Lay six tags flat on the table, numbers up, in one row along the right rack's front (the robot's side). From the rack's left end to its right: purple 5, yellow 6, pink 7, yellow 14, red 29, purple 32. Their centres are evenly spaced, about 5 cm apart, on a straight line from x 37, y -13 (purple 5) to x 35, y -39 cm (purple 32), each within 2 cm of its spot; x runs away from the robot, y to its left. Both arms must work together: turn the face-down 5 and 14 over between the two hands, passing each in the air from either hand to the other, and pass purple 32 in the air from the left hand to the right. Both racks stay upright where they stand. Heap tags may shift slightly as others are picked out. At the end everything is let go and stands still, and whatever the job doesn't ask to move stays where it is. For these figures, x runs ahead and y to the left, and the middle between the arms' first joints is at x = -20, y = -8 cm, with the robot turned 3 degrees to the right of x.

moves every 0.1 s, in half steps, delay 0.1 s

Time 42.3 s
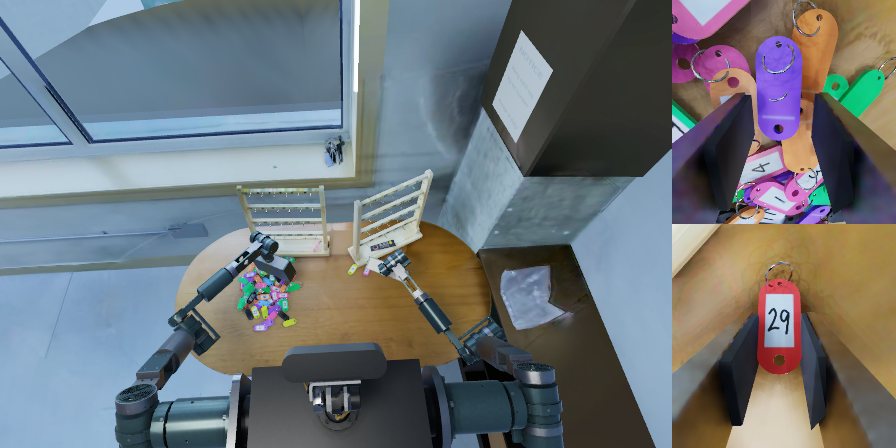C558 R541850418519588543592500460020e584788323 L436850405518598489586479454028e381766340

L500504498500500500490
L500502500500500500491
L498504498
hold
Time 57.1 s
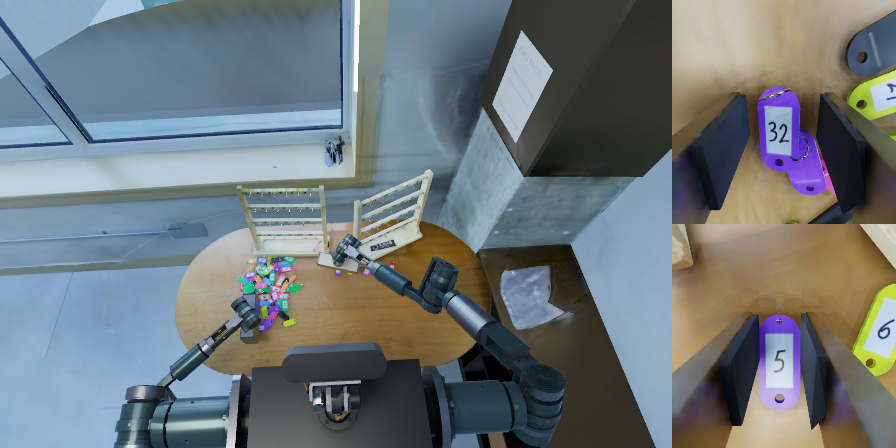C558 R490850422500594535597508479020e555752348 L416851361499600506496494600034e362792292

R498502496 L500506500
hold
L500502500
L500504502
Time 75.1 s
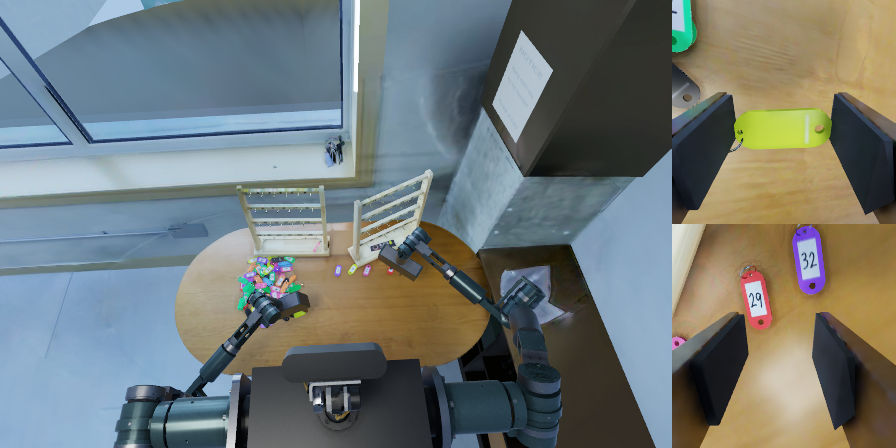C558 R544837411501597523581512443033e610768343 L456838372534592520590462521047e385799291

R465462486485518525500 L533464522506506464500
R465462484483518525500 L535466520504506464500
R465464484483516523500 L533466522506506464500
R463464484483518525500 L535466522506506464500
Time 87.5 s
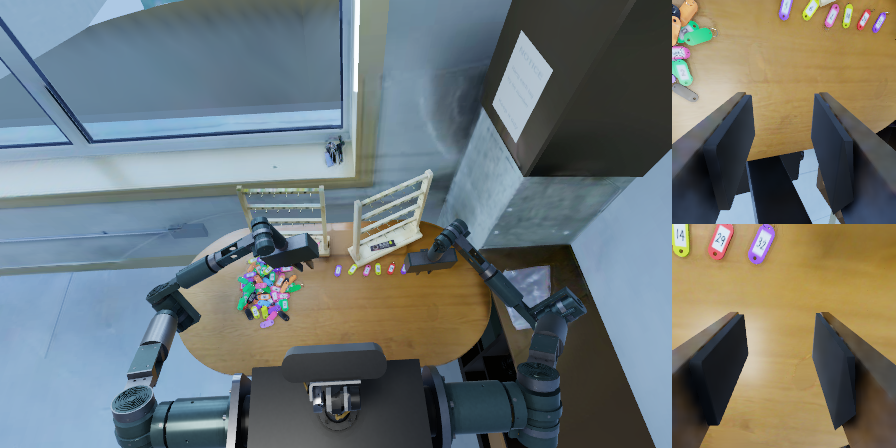C558 R564815400498599517599500511033e630764336 L466782388533594504594467508029e372747349

hold
hold
hold
hold
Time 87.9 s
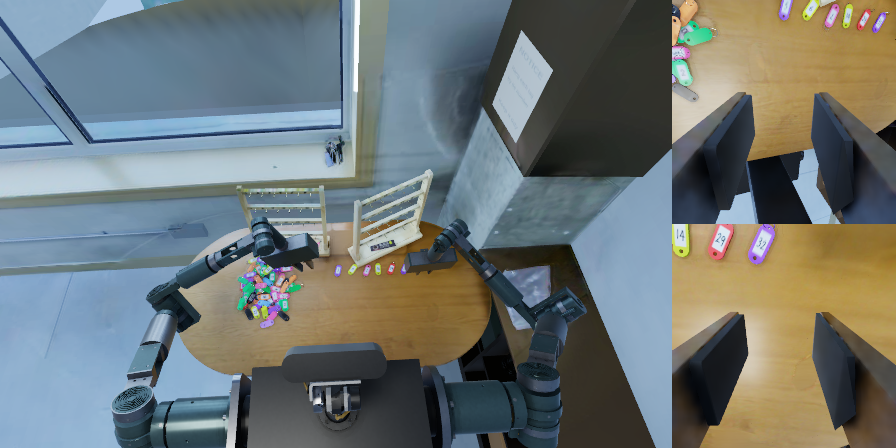C558 R564815400498599517599500511033e630764336 L466782388533594504594467508029e372747349

hold
hold
hold
hold
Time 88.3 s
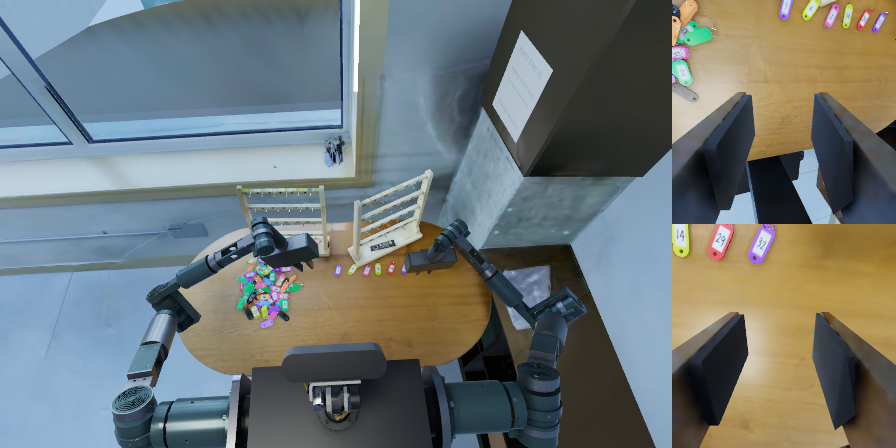C558 R564815400498599517599500511033e630764336 L466782388533594504594467508029e372747349

done
